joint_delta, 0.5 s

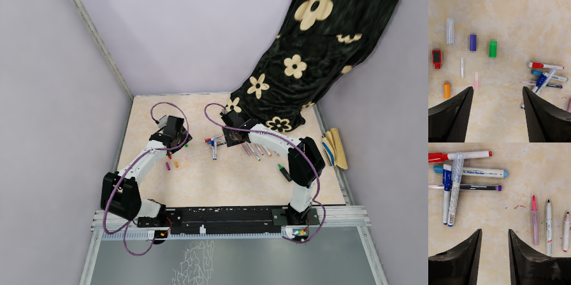R joints 40 106 82 -35 11 20, 346 -38 91, 48 18 -86, 31 -95 -3, 36. L joints -21 80 58 -32 -16 -52, 336 206 120, 61 6 -79, 50 -81 32, 67. Camera -159 27 963, 50 2 -87, -1 -100 -3

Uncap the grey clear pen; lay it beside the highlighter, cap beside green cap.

R596699709396628777500 L559420308846648255515
